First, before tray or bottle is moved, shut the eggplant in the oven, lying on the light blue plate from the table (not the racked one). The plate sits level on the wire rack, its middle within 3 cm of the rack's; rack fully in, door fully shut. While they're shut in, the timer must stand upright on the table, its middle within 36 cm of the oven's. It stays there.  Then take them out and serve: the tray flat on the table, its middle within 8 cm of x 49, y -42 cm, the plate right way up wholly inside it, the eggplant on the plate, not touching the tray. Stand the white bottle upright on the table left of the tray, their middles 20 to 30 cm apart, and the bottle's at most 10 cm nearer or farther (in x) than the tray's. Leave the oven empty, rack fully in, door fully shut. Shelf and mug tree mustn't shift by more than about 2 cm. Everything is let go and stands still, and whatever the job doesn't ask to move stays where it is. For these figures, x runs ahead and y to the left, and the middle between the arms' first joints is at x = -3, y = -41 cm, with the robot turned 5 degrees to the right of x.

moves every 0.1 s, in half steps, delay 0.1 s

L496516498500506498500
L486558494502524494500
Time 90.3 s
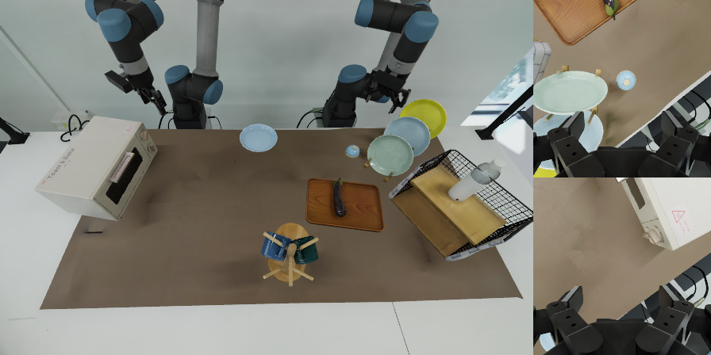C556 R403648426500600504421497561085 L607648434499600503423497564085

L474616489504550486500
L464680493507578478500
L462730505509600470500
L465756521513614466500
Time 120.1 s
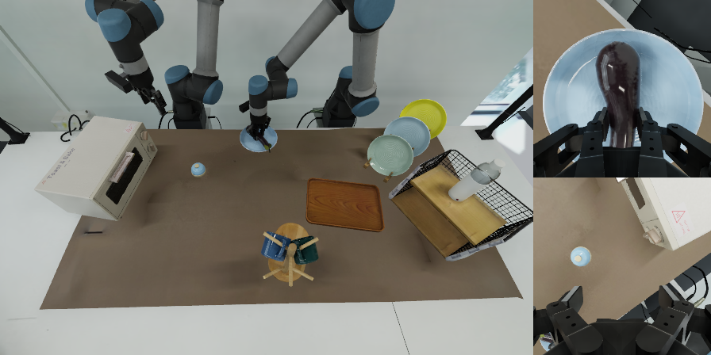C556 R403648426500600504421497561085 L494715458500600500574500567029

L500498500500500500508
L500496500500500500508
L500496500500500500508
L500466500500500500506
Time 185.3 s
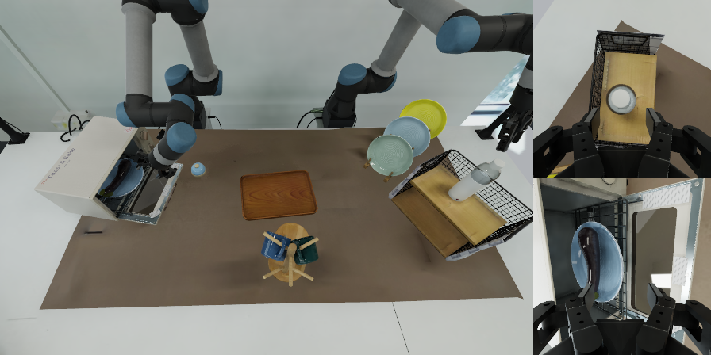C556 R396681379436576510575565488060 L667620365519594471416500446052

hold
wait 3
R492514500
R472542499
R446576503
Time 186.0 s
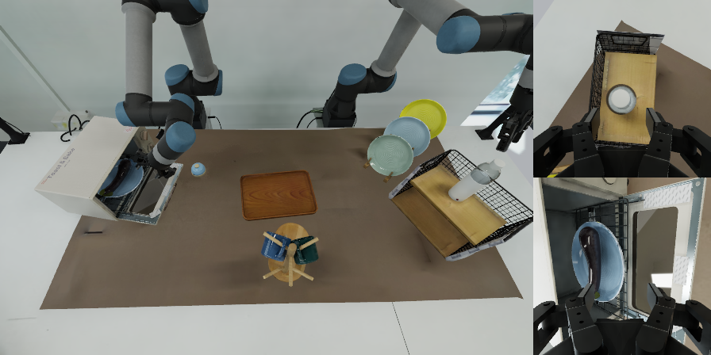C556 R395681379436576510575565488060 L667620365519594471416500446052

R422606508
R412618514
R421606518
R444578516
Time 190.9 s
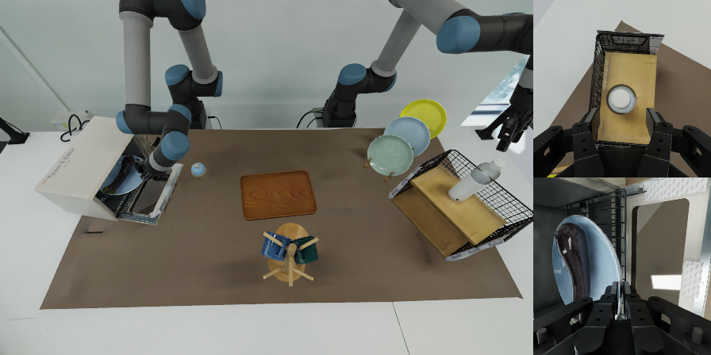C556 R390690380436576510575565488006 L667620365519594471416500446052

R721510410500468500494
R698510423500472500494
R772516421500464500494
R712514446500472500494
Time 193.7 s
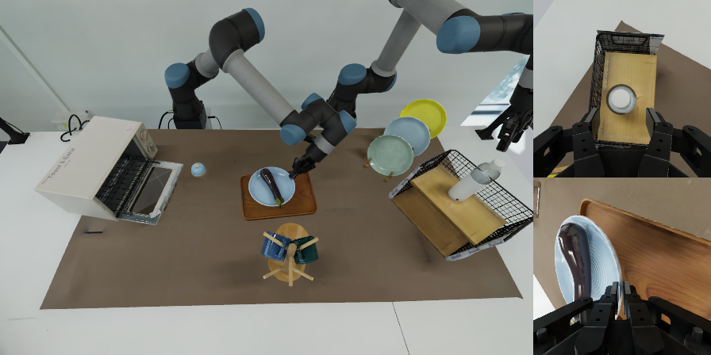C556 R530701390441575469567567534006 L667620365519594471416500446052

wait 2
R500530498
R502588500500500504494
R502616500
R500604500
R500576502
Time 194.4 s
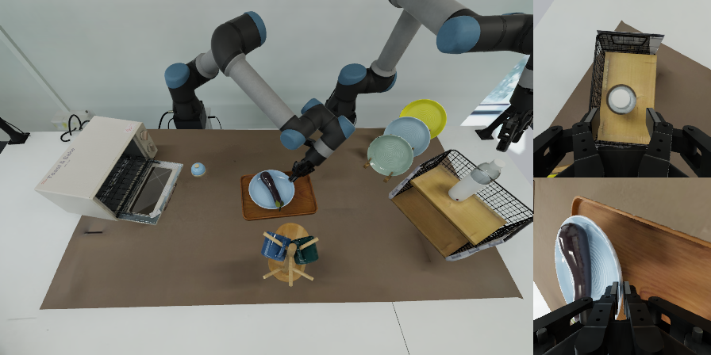C556 R530710390440574469566567533006 L667620365519594471416500446052

R500546502
R500524502
R500514502
R500506502
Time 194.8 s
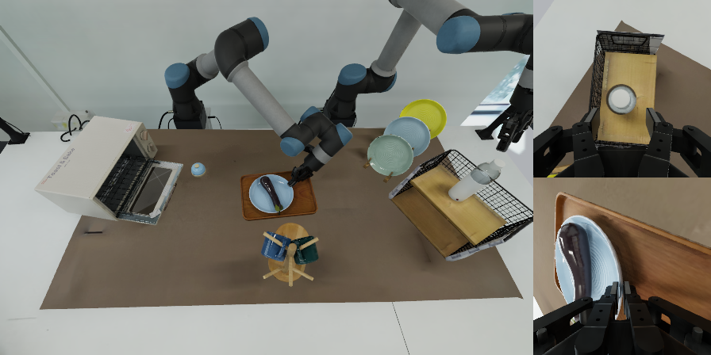C556 R530715390440573469565568533006 L667620365519594471416500446052

hold
hold
hold
R498500500500500502515
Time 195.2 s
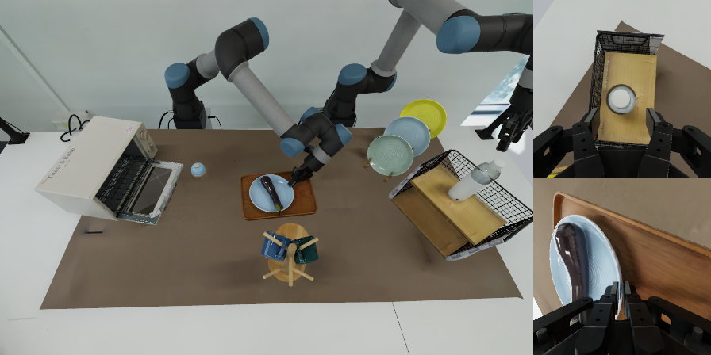C556 R530716390440573469565568533006 L667620365519594471416500446052

R498498500500500502515
R498498500500500502515
R498496500500500502515
R510466506500500500512
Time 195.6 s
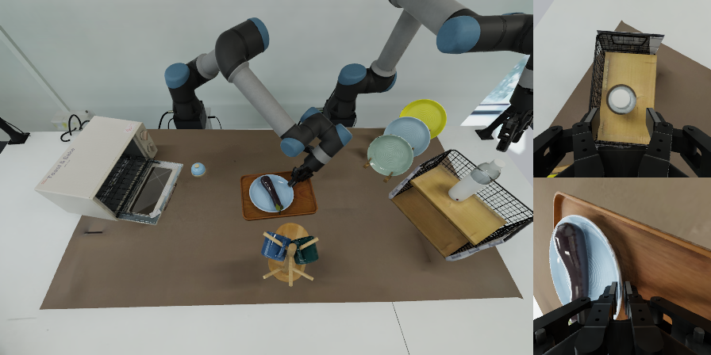C556 R530716391439573468565568533021 L667620365519594471416500446052

R522434511
R534404515
R541380519
R545366521
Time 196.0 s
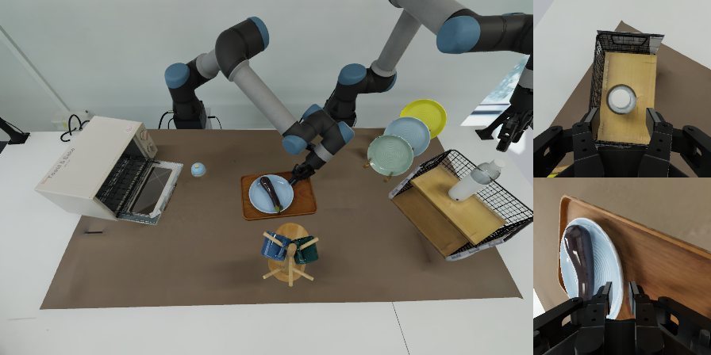C556 R532710392439573469564569534021 L667620365519594471416500446052

R547360521
R538388517
R528416513
R518444506
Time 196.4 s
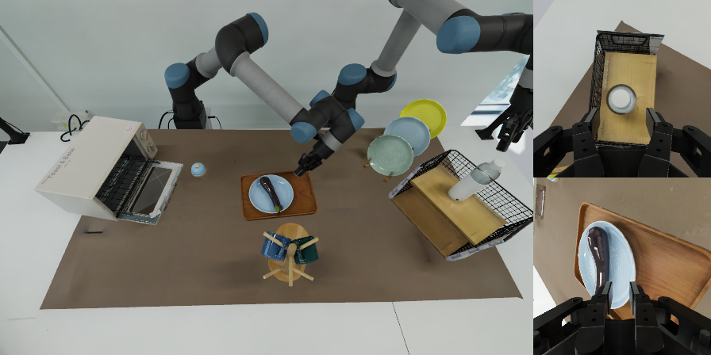C556 R537697394439572469564569534021 L667620365519594471416500446052

R510462504
R506474502
R504478500
R504482500
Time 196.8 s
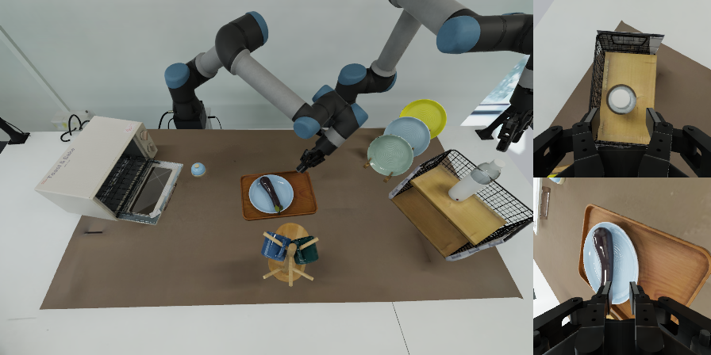C556 R538694395439573469564569534021 L667620365519594471416500446052

R502486500
R502492500
hold
hold
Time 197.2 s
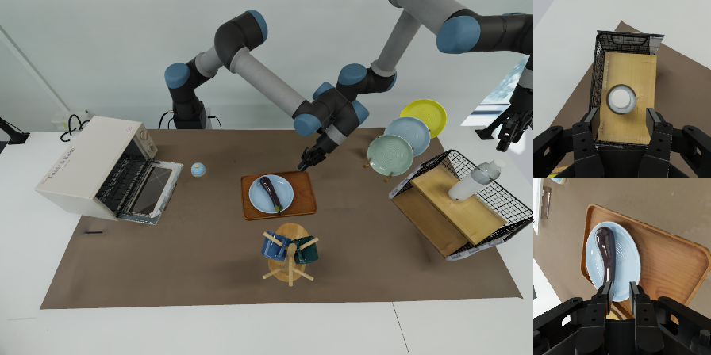C556 R538692395440573468565568533021 L667620365519594471416500446052

R500504500
R498506500
R498506500
R500506500
R498506500
R498504500
R498504500
R498504500
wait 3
R482504482500504502500
R434510438498512504500
R359518378498524508500
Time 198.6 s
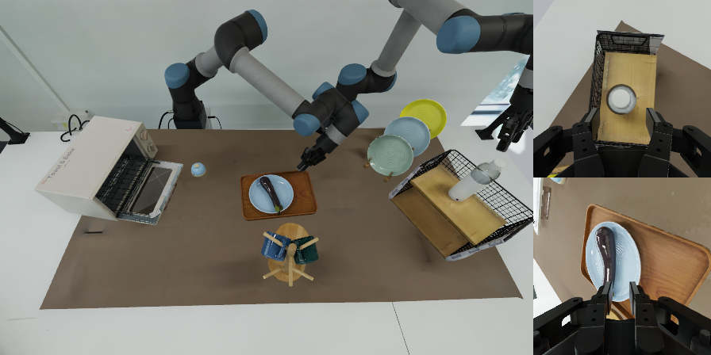C556 R537692394439573469565568533021 L667620365519594471416500446052

R265528320496538512500
R288522342496532510500
R335512381496524506500
R278514368496532508500
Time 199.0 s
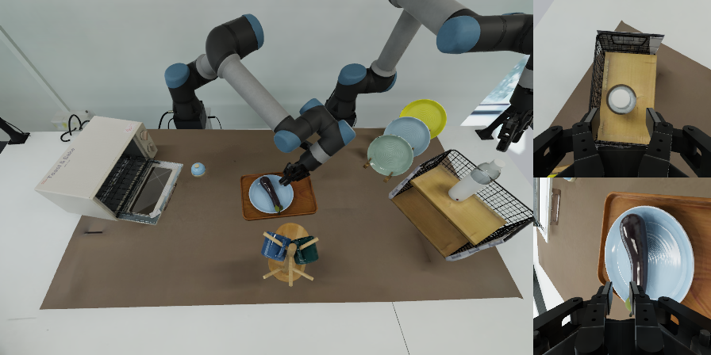C556 R514696375432570476566572523021 L667620365519594471416500446052

R192518350496542512500
R227514373496538510500
R284508406498530508500
R232510413498536510500
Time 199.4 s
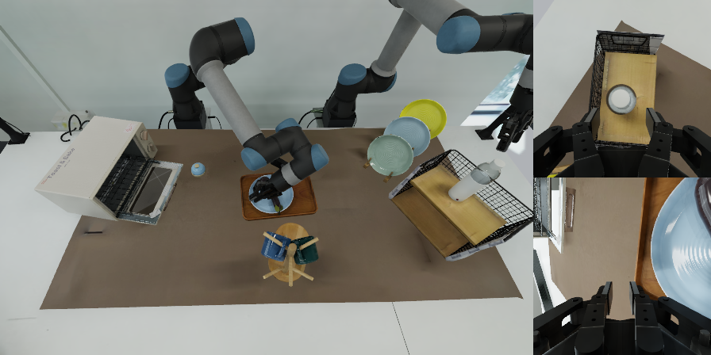C556 R484699360427566486565575513021 L667620365519594471416500446052

R296504438498528508500
R210510436498538512500
R269506454498530510500
R211510464498538512500
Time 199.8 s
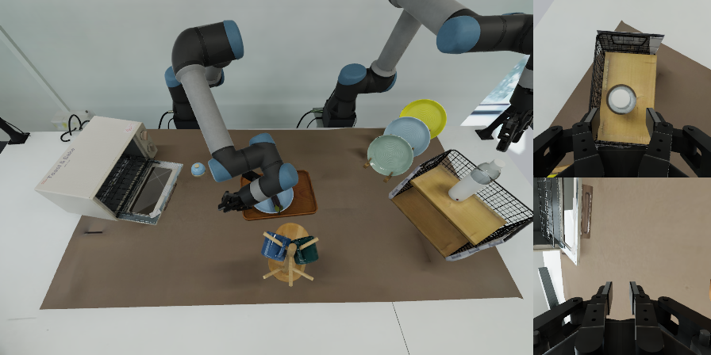C556 R455701352423563495563578504021 L667620365519594471416500446052

R278504480500530508500
R246506493500534510500
R252504505500532510500
R286502512500528508500
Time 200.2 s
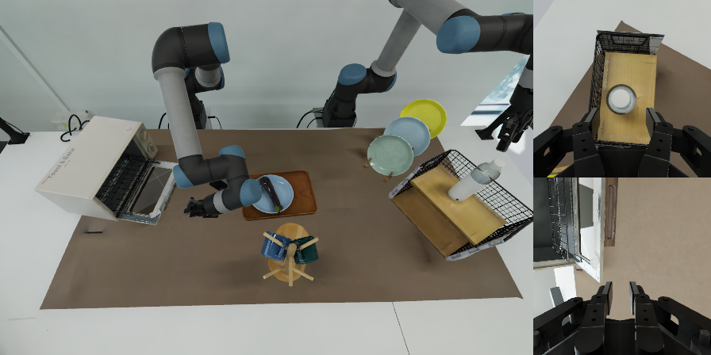C556 R426703349420560506560580496021 L667620365519594471416500446052

R344500512500520506500
R404496509500514504500
R450494505500508502500
R476492501
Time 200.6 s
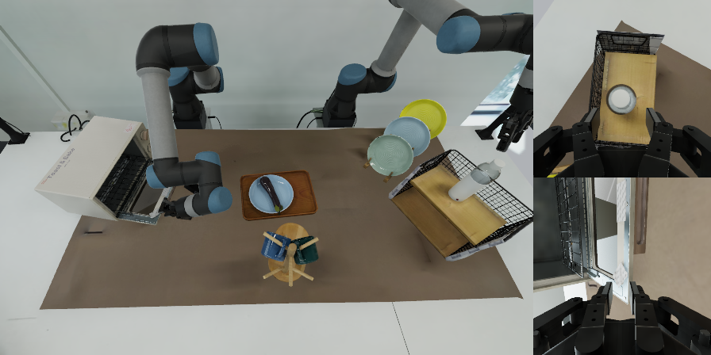C556 R408704351419557513557582492021 L667620365519594471416500446052

R488490500
R494490500
R498492498
R500494498
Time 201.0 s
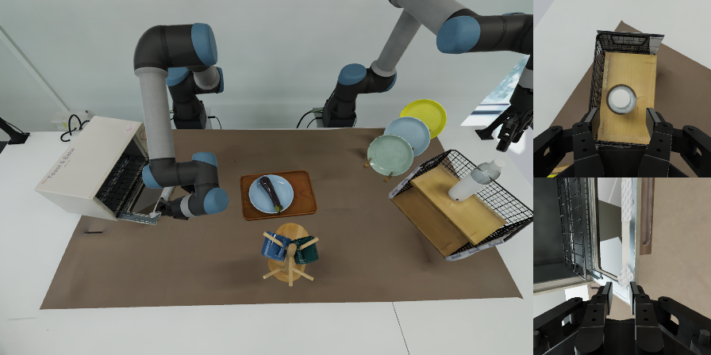C556 R406704351419557514557582491021 L667620365519594471416500446052

R502496498
hold
R496510500498498500539
R492520500498498500539
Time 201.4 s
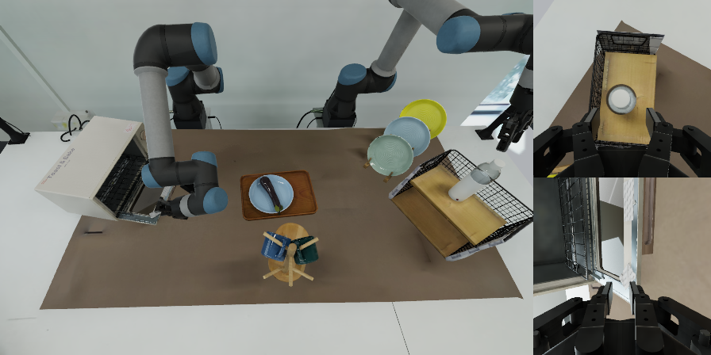C556 R406703351419557514557582491021 L667620365519594471416500446052

R486532502500498500539
R482540504500500500539
R480548505502500500532
R480548505502500500517
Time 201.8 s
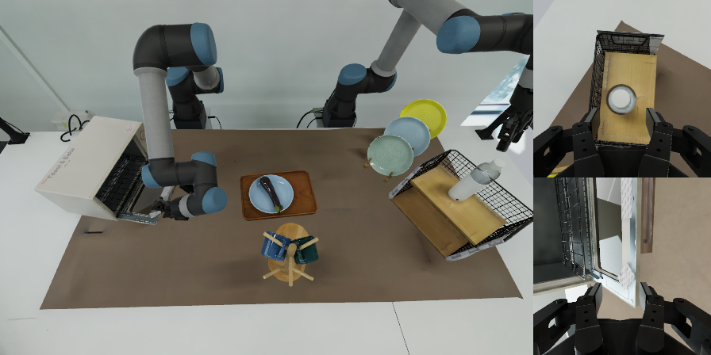C556 R405706351419558513557582490057 L667620365519594471416500446052

R474542507
R466536509
R460530511
R456526511
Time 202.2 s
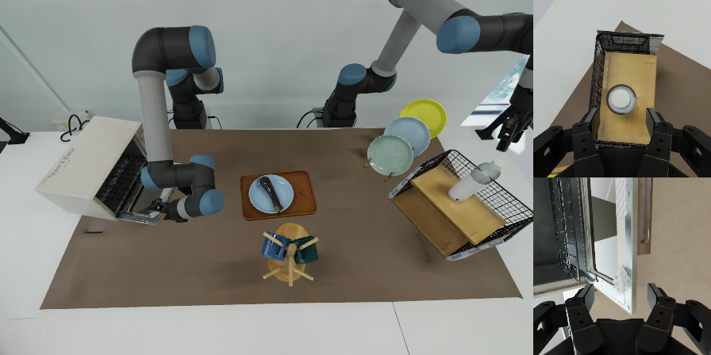C556 R401709351419558513557582490060 L667620365519594471416500446052

R458524511
R466476509
R474430507
R472390507
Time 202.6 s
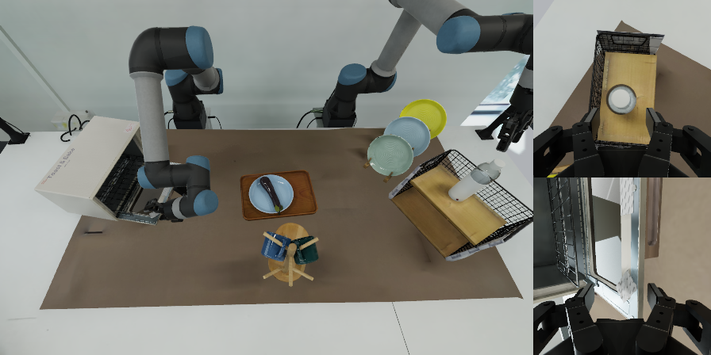C556 R397709352419558513557582490060 L667620365519594471416500446052

R468364507
R450356511
R436354512
R416362516
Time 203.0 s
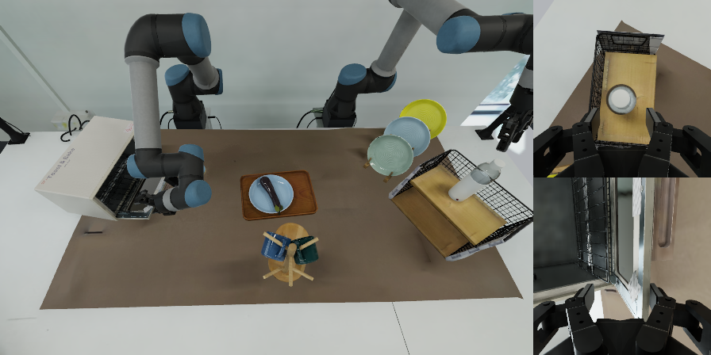C556 R392693353419558513557582491060 L667620365519594471416500446052

R399372517
R405402517
R418430516
R434452514
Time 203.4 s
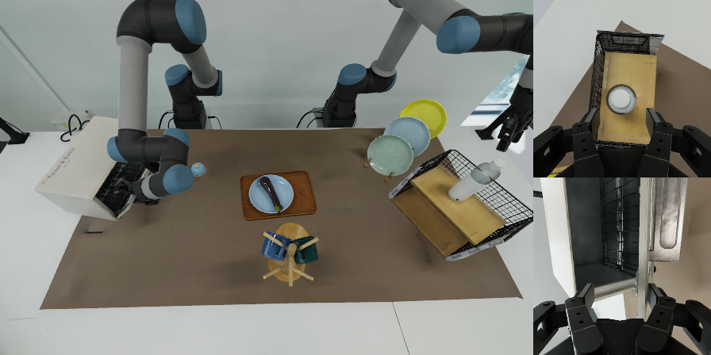C556 R381678355419558513557582490060 L667620365519594471416500446052

R444468510
R450476511
R454480509
R456482509
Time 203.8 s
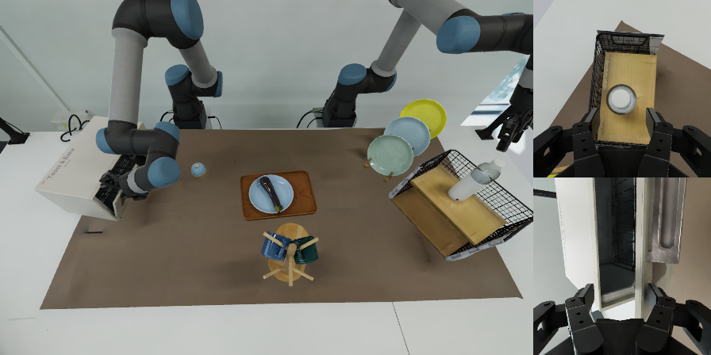C556 R375674356419558513557582490060 L667620365519594471416500446052

R476456505
R492426502
R508400500
R518380496
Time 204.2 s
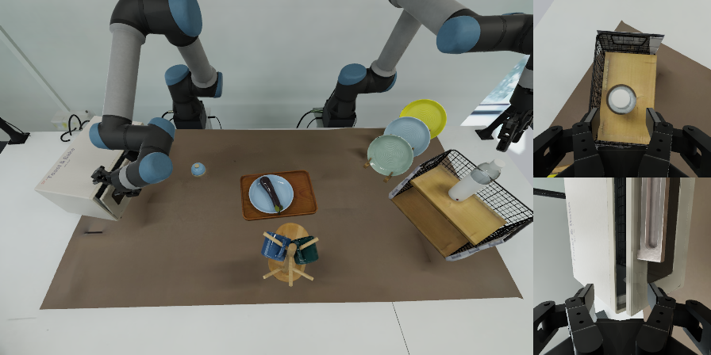C556 R372668357419558514557582491060 L667620365519594471416500446052

R518404496
R514432498
R510462498
R506482498
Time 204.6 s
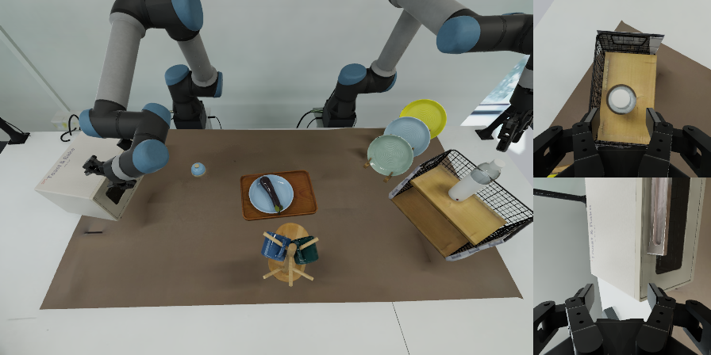C556 R373656356419557514557582491060 L667620365519594471416500446052

R506494498
R504498498
hold
hold
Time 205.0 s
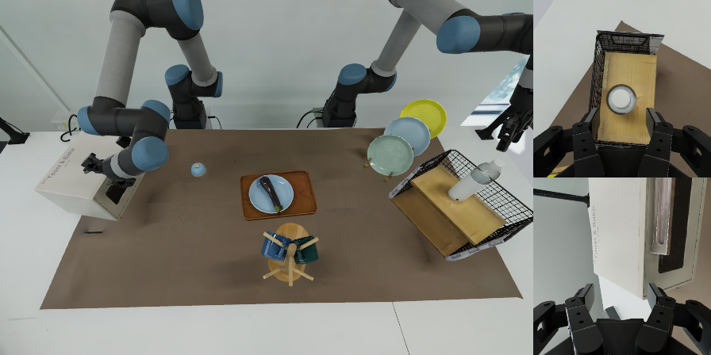C556 R374655356419557514557582491060 L667620365519594471416500446052

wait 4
L508534488
L523598471
L531630465
L529618471
L521586481
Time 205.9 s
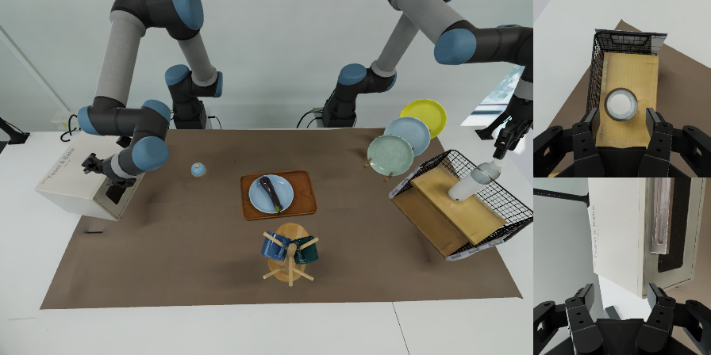C556 R374655356419558513557582491060 L670630361519594471416500446052

L512552490
L506528494
L504514498
L504508498
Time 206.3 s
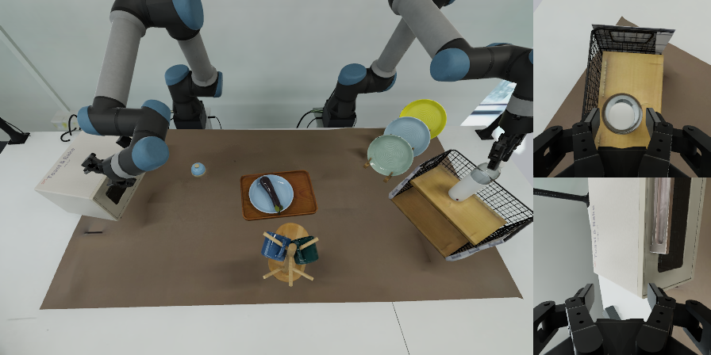C556 R374655356419558513557582491060 L671636360519594471416500446052

L502506500
hold
hold
hold
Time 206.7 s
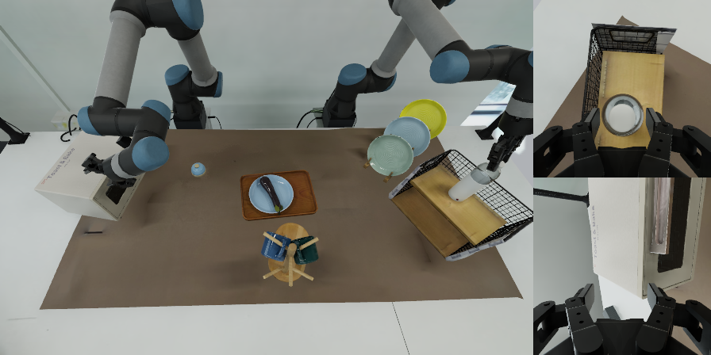C556 R374655356419558513557582491060 L671637360519594471416500446052

hold
hold
L500498500500498500460
L500498500500498500460
L500498500500498500460
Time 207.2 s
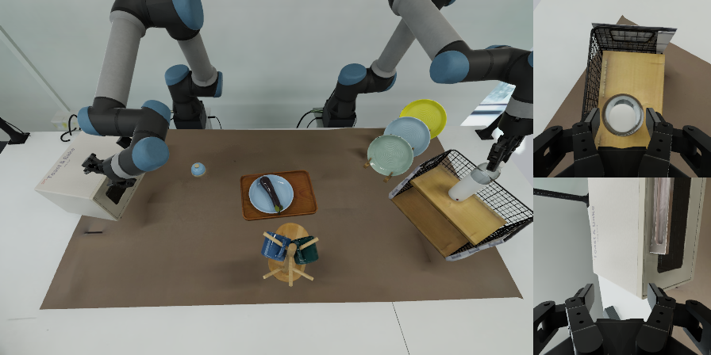C556 R374655356419558514557582491060 L671637360519594471416500446052

hold
L500498500500500500460
L500498498500500500473
L500498498500500500473
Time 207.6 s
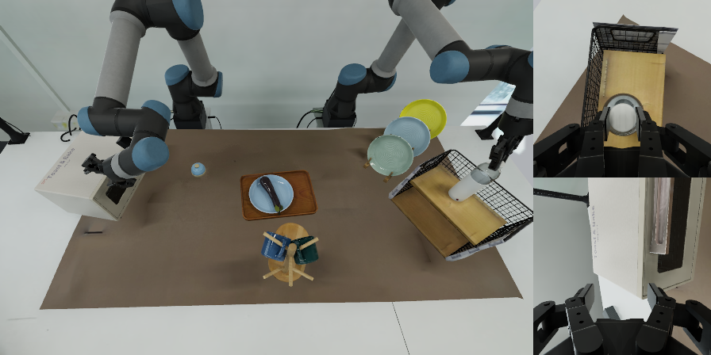C556 R374655356419557514557582491060 L671637360519594472416500445027

L500498498500500500473
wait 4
L498466500
L498434500
L498402500
L500380502
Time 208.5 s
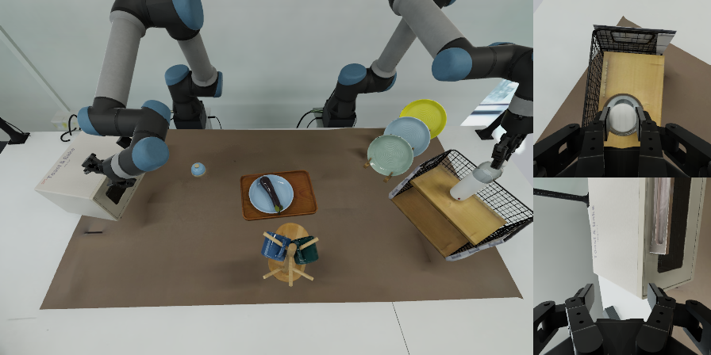C556 R374655356419557514557582491060 L671632360519594472416500445027

L500366502
L500360502
L500392504
L500426502
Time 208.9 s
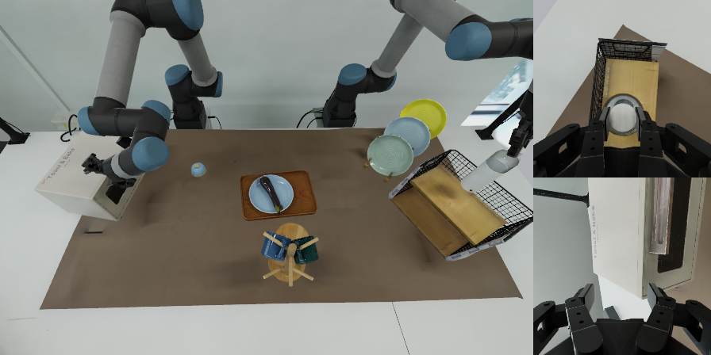C556 R374655356419557514557582491060 L671617360519594472416500445027

L500458502
L500478502
L500490502
L500496502
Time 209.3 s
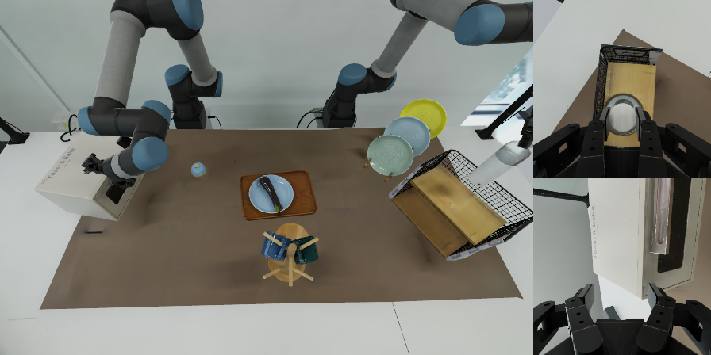C556 R374655356419557514557582491060 L671612360519594472416500445027

hold
hold
L488506498500502500490
L456520493500508500490
L408544486500516500490
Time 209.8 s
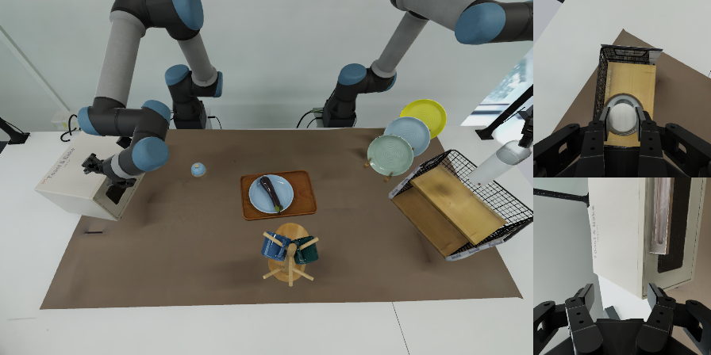C556 R374655356419557514557582491060 L670612360519594472416500445027

L348570484500524500490
L292600488498534500490
L244626503498540500490
L290604508498534500490
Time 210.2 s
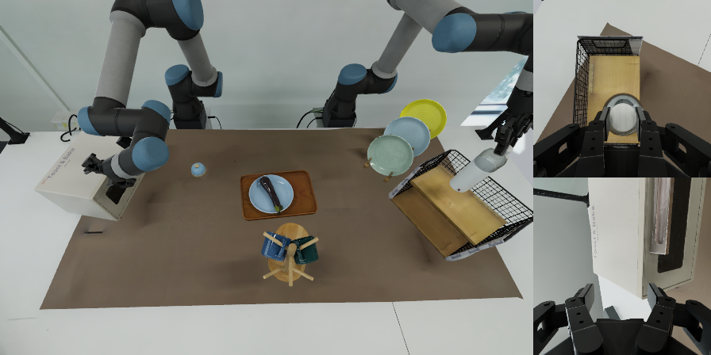C556 R374655356419557514557582491060 L652621358516594470411500455027

L267620530500538500490
L252634555500542500490
L303608551500534500490
L286624574500538500490
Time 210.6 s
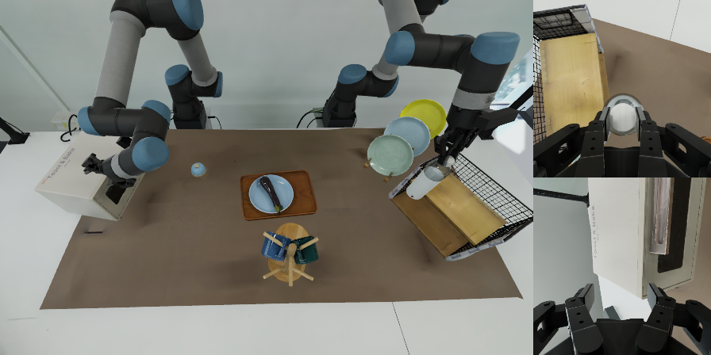C556 R374655356419557514557582491060 L623636361510594468405500470027

L283634598500542500490
L330608583500534500490
L327618603500536500490
L339618614498536500490
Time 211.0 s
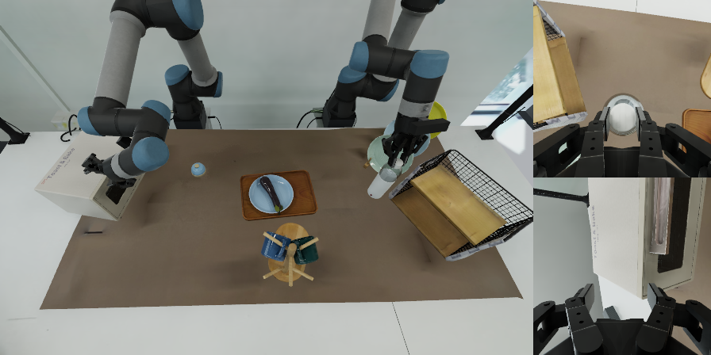C556 R374655356419557514557582491060 L600650370505594467401500485027

L351618622498536500490
L371606617498532500490
L405584595500526502490
L440556566500516502490
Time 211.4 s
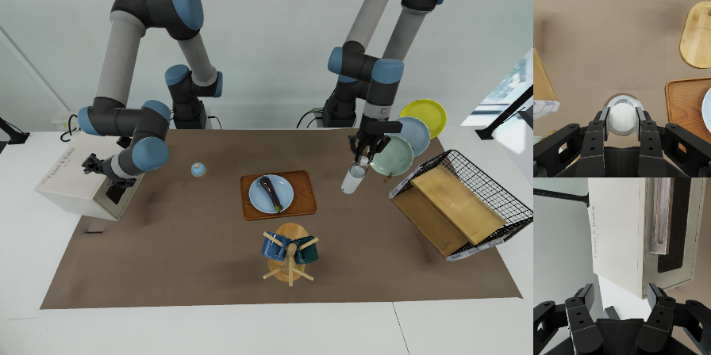C556 R374655356419557514557582491060 L582663384501594466400500499027

L467534541500510502490
L483518524
L492508512
L496504506
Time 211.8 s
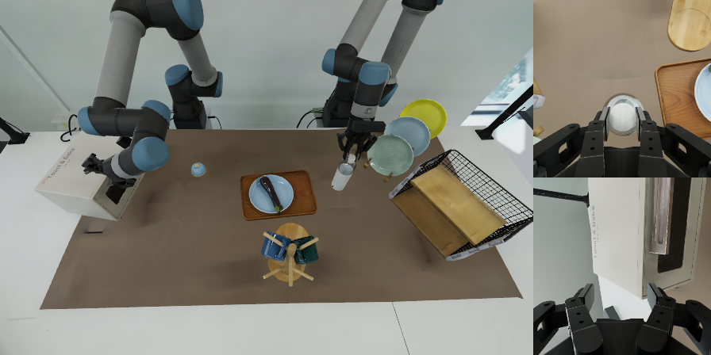C556 R374655356419557514557582491060 L578667388499594466400500503027

L498502504
hold
hold
L500518500
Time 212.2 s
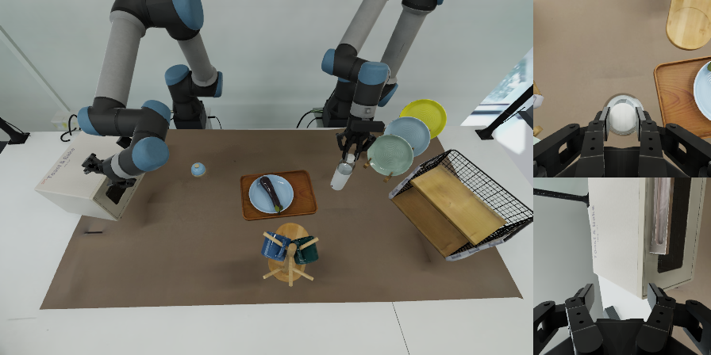C556 R374655356419557514557582491060 L578667389498594466400500503027

L500552500
L500568500
L500562500
L502546500
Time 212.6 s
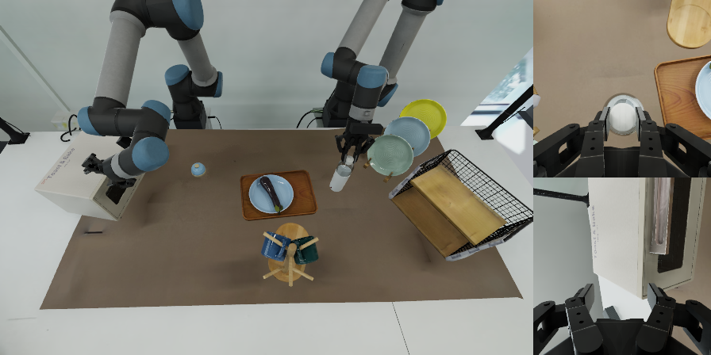C556 R374655356419557514557582491060 L578672389498594465400499503027

L502528500
L502516500
L500510498
L500506498
